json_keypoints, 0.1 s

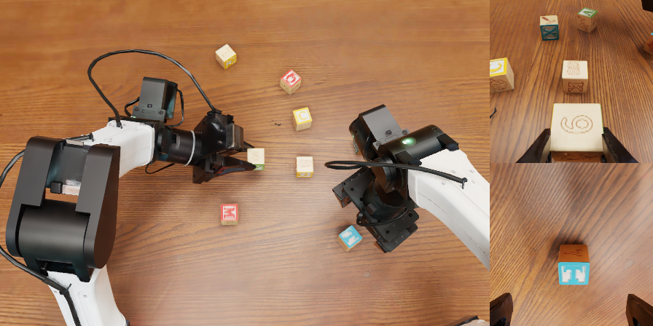R 213 -142 83, -8 11 -99, -81 -58 0, 72. L 332 44 68, -1 -90 -43, -100 0 2, 30. Camera 12 33 907, 35 2 -94, -1 -100 -2
{"right": {"points": [223.2, -155.4, 202.2, 250.6, -114.8, 83.4, 176.2, -168.4, 83.3]}, "left": {"points": [333.1, 151.9, 119.3, 307.4, 43.5, 68.2, 357.5, 43.6, 67.2]}}

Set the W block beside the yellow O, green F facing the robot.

{"right": {"points": [223.4, -155.6, 202.2, 251.0, -114.7, 83.5, 176.1, -168.7, 83.4]}, "left": {"points": [332.8, 145.9, 115.0, 314.2, 37.6, 63.4, 350.0, 37.8, 62.5]}}
